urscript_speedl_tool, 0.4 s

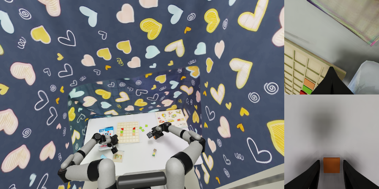R 105 1151 520, -20 97 -13, -52 1 85, 35. L -238 1146 468, 35 92 17, -85 39 -35, 0. Camera 1164, -1 74 68, 100 1 0

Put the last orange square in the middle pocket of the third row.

speedl(in_tool([0.015, 0.009, -0.022, 0.00, 0.00, 0.01]), a=5) # right
rq_move(198) # right
speedl(in_tool([0.000, 0.000, 0.000, 0.00, 0.00, 0.00]), a=5) # left
rq_move(255) # left
